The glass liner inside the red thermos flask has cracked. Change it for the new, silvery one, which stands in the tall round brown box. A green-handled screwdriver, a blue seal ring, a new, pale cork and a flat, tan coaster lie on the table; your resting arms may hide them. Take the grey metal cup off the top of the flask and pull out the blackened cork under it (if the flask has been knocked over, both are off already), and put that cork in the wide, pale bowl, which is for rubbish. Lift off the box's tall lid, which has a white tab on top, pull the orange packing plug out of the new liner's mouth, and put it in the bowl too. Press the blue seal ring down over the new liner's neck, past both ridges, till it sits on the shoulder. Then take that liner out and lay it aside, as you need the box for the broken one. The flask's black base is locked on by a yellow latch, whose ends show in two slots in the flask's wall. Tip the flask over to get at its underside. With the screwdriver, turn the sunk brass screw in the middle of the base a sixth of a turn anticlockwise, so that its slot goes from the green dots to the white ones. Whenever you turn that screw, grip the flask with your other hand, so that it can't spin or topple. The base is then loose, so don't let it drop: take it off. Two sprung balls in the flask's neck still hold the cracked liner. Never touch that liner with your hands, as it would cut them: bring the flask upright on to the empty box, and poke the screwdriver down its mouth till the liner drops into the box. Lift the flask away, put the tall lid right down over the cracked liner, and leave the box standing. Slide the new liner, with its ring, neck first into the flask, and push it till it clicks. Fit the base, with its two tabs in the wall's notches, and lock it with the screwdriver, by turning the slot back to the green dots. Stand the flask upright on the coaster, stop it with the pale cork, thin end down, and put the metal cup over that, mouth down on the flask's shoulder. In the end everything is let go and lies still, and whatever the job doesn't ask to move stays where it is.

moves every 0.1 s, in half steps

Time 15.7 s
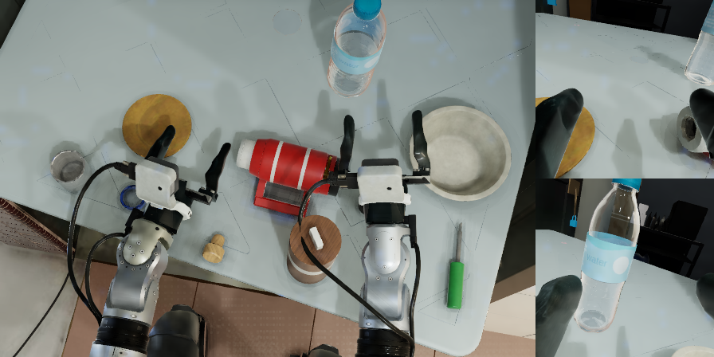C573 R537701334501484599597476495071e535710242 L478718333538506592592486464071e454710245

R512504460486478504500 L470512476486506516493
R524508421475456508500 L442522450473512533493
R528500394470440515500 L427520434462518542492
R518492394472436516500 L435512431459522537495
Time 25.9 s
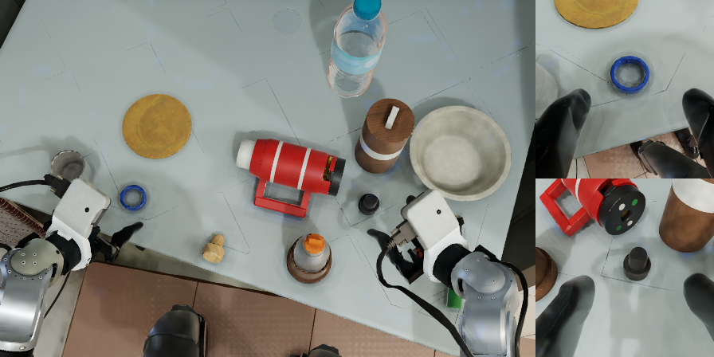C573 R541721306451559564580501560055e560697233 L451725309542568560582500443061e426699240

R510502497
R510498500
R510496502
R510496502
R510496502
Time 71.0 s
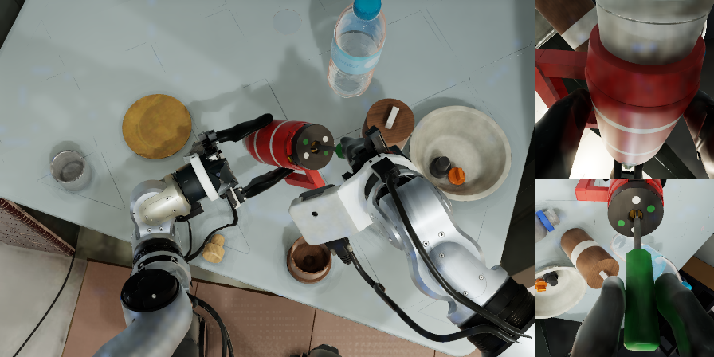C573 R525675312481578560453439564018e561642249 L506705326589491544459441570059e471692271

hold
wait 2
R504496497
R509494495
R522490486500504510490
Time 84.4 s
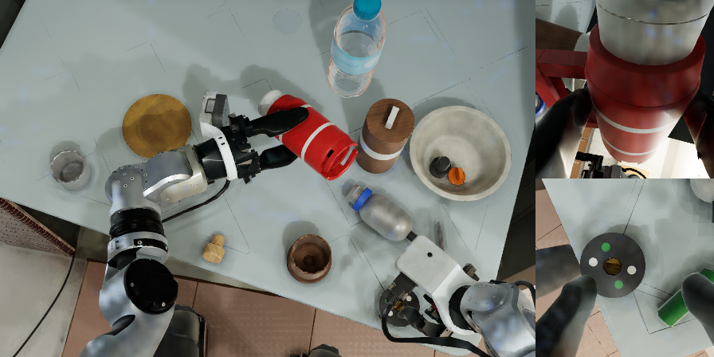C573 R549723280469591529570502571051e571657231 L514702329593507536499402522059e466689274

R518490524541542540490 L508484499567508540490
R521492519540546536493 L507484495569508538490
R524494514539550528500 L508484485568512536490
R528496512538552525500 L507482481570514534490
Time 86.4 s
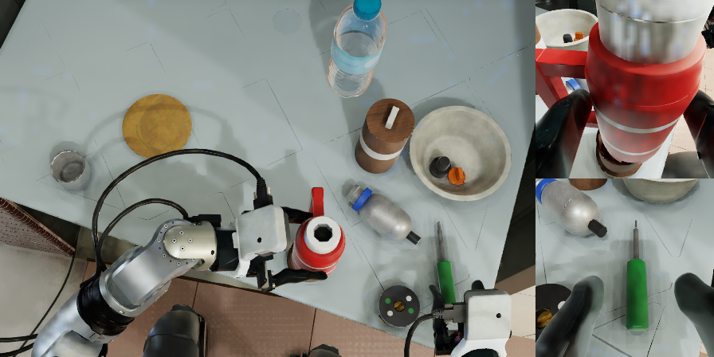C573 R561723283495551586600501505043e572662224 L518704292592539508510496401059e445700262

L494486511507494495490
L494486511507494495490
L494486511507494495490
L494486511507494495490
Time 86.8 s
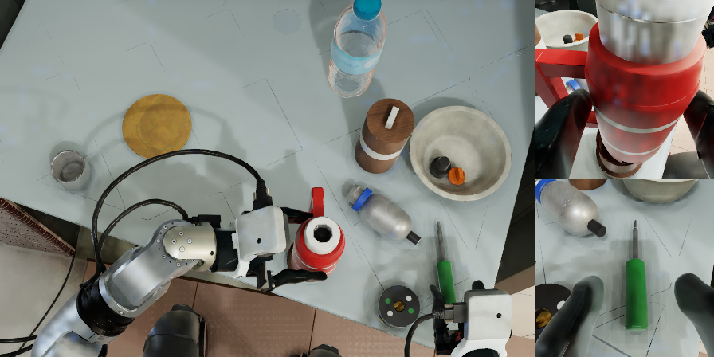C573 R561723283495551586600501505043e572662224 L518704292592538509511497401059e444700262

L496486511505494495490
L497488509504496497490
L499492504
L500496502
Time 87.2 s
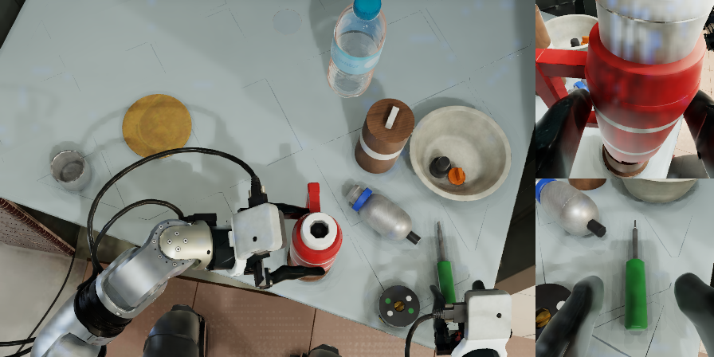C573 R562723283495551586600501505043e572662224 L517703293592537511513498401059e444701261

hold
hold
hold
R499518518500500500487 L500506502
R498538537500500500487 L499512504
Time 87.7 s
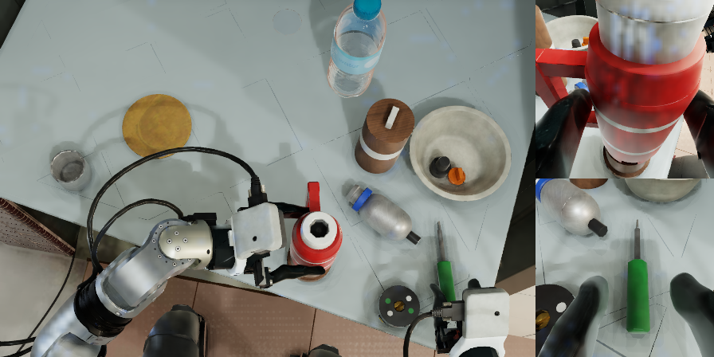C573 R561726285494552585600501506035e572663226 L517703294592537512513499401059e444701261

R500544538500502500493 L498514502
R507536529 L500516498
R507520519 L500512498
R504512516 L500510498
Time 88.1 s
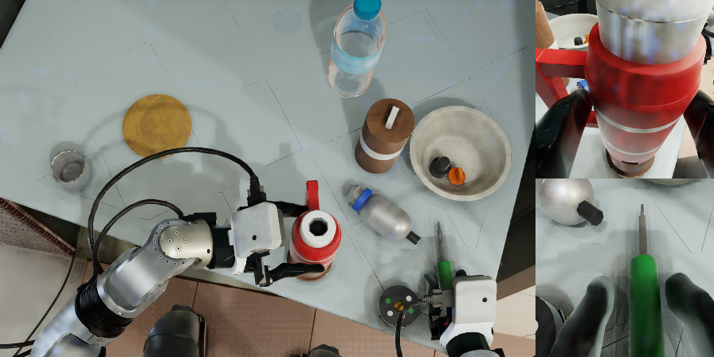C573 R560732289494552585600501506031e572669231 L517704294592536512514499401059e444701261

R502502512 L500508498
R499500508 L499508496
R499496506 L499508496
R497496507 L497508496
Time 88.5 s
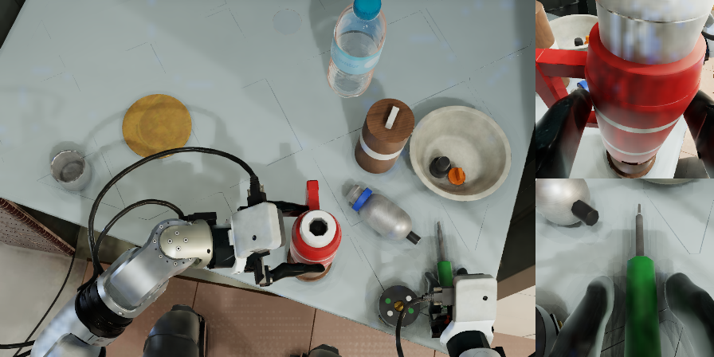C573 R561733289495552585600501505031e572670232 L517704295592536512514499401059e444701261

R497498507 L497508496
R499498506 L497508496
R499498504 L500506498
L500506498
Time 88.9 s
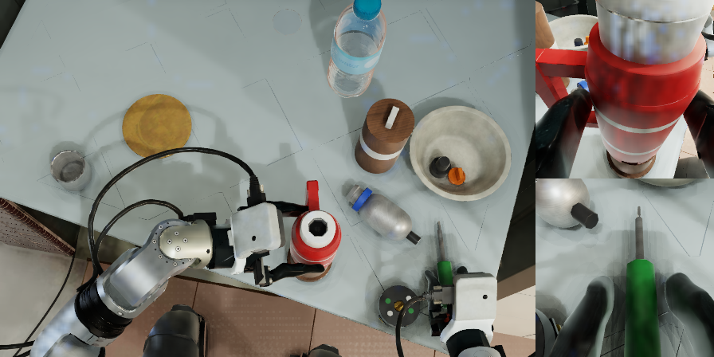C573 R561733290495551586600501505031e572670232 L517704294593536512513499401059e444701261

L500506498
L500506498
L500506498
L500506498
L500506498
L498504498
L498504498
L498504498
L498504498
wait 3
R500500500500500498476
R500500500500500500476
R500500500500500500488
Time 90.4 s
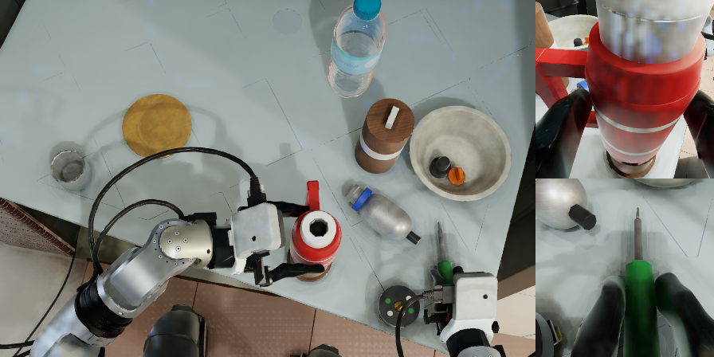C573 R561733290496551586600501504018e572670232 L517704294593536512513500401059e444701261

R500500500500500500490
R500500500500500500490
R500500500500500500490
R498466488501492494490 L500500498
R499432478500484488490 L500496498
R489428481500464474490 L498494498
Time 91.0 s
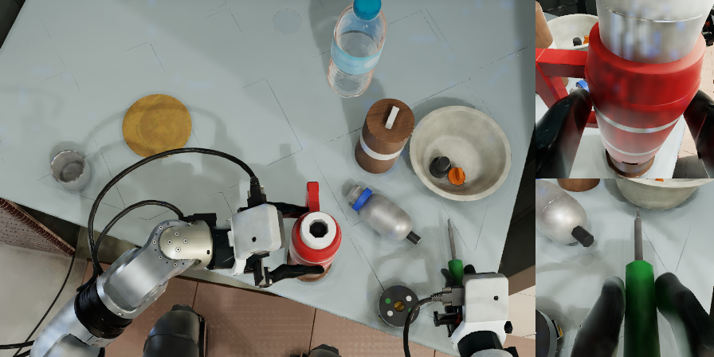C573 R563724289495550587599494509018e572664228 L517704294592536512513499401059e444701261

R476452488497448466490 L498492498
R475464496498440458490 L500490498
R484458500501440455490 L500486498
R488460502501440453490 L500490500
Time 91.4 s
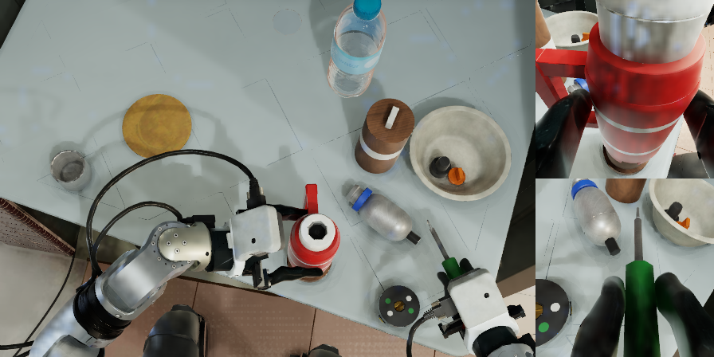C573 R559716288477553582587473542018e571658222 L516704293592538511513498401059e444701261

R492458503501442453490 L500492502
R494458503501442451490 L503494504
R494456503503442451490 L503496504
R494454503503444451490 L503498504
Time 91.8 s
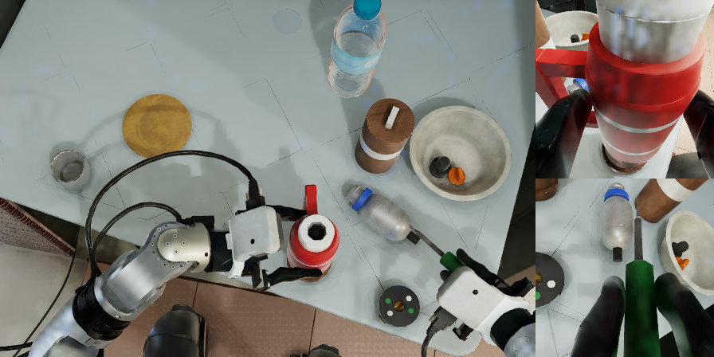C573 R557709288464560571556452568018e570656219 L516704293592537511513498401059e443701260

R495452505505444453490 L503500504
R493452505507446452490 L503502504
R489452506507444452490 L503502504
R481450505509444452490 L503502504
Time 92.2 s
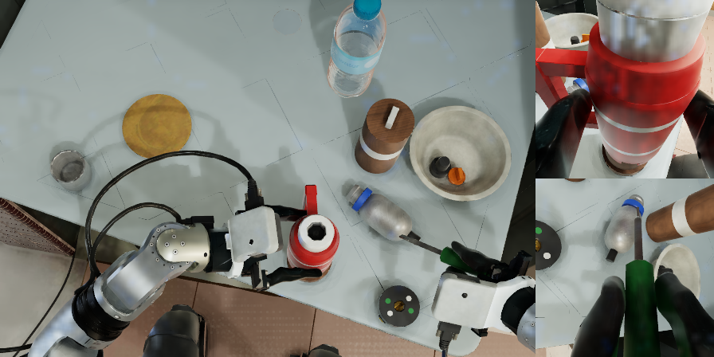C573 R555701289459569559514440579018e570655219 L516704293593536511513499401059e443701260

R479448505511446452490 L503502504
R477448506513446452490 L503500504
R473448506515446451490 L501500504
R468446505517448451490 L501500504
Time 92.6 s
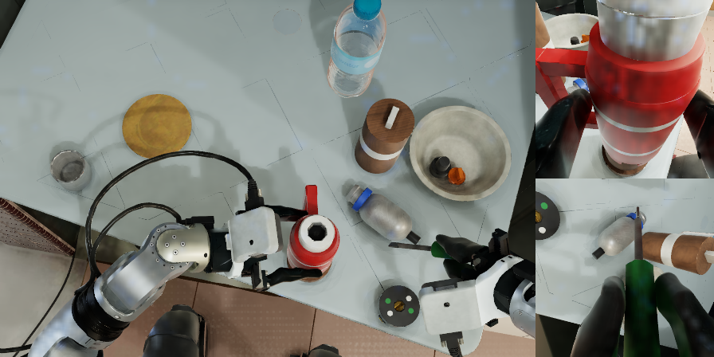C573 R551693289461577551470438572018e570654222 L516704293593536511513499401059e443701260

R466446503517448453490 L501500506
R458446502519448453490 L501500506
R456446503521448452490 L501500504
R450446504523448452490 L501502504
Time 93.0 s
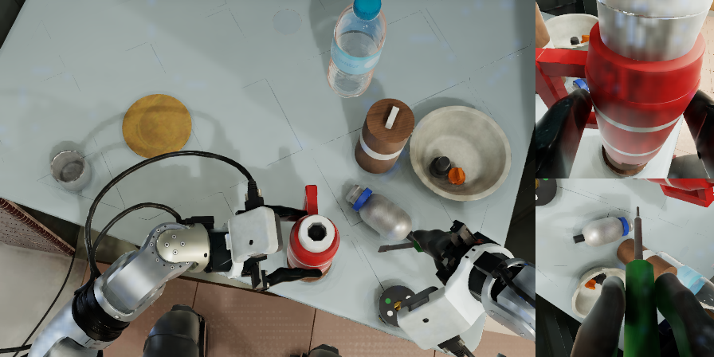C573 R543684289468582548433445550018e570653226 L516704293593536511513499401059e443701260

R446446502525450454490 L501502506
R441444501527450453490 L503500506
R439444501527450453490 L503500504
R438444501528450455490e488488554 L501500504
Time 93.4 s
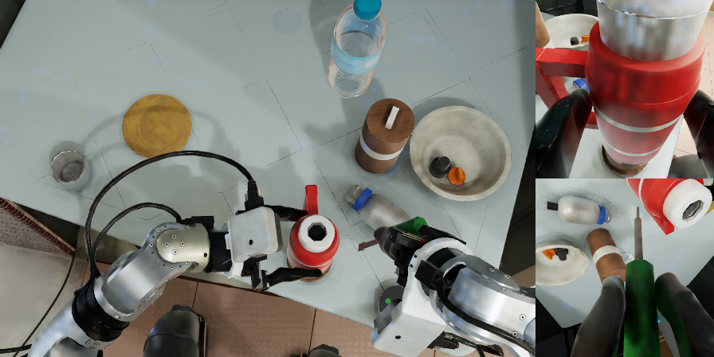C573 R532676289475583550409463516018e569650234 L516704293593536511512499401059e443701260

R439446501528452455490e484484557 L503500504
R440442503532452457490 L503500504
R440438503532450457490 L501500506
R452462503525460464490 L501500506
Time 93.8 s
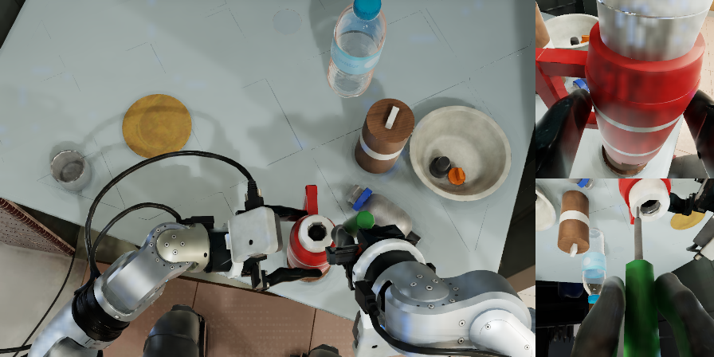C573 R521667289479580556403489480018e565646243 L516704293593536511512499401059e443701260

R462480506520470473490 L503500504
R481502509512486484490 L501500504
R489514508507492493490e496492499 L501502504
R497510507e501492492 L501500506
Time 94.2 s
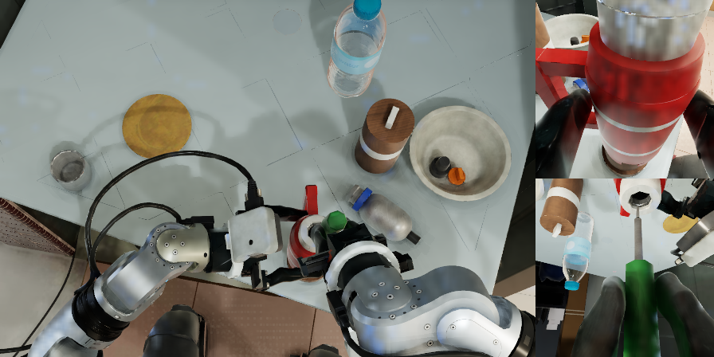C573 R517668290481578560405500469018e563644247 L516704293593536511512499401059e443701260

R501506506 L501500506
R501502504 L503500504
R501496504 L503500504
R501496504 L501500506
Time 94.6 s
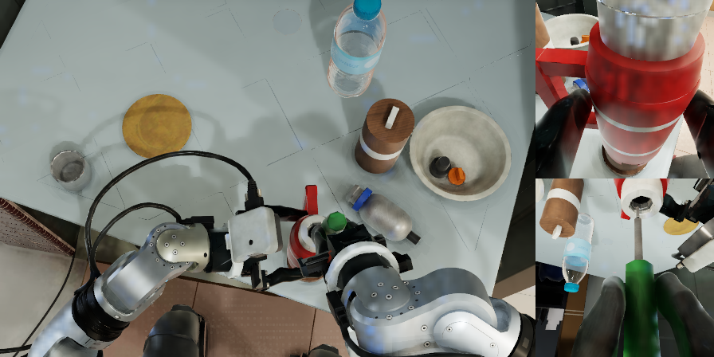C573 R517669290481578559405500469018e563644246 L516704293593536511512499401059e443701260

R501494504 L501500504
R501494504 L503500504
R501496504 L501500506
L501500504
L501500504
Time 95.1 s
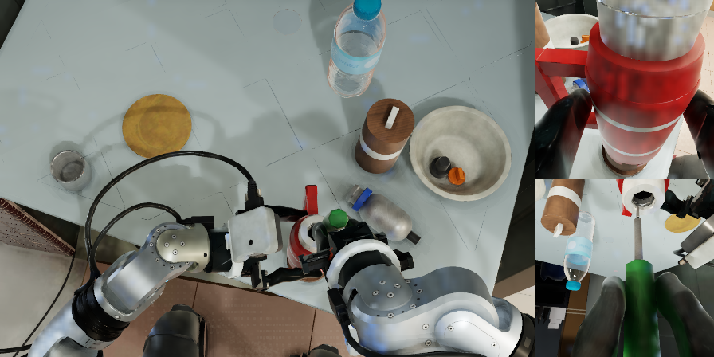C573 R517668291481578560405500470018e563644246 L516704293593536511512499401059e443701260

L503500506
L503500506
L501500504
L501500504
hold
R496514501 L503502506
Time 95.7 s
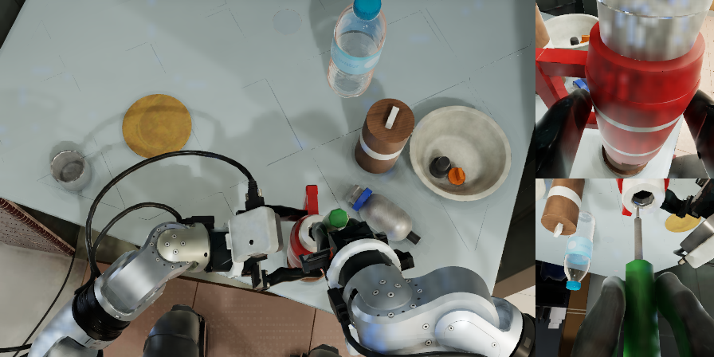C573 R517668291481578560405500470018e563644246 L517704293593536511512499401059e443701260

R492528501502500502490 L505500507
R492542503 L505500507
R495544505 L505500505
R497536507 L503500504
